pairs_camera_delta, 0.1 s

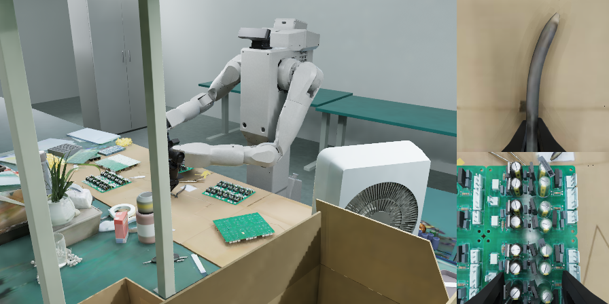R -304 52 2172, 33 94 -5, -74 23 -63, 48. L -295 194 1986, -22 85 48, 66 -23 71, 9. Camera 876, 0 -94 -34

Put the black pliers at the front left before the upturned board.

R: position x=+0 y=+0 z=+0 rotation rx=-0.1 ry=+0.0 rz=+0.0 grip=-20 | L: position x=+5 y=-12 z=+1 rotation rx=+0.8 ry=+0.3 rz=-0.8 grip=-9
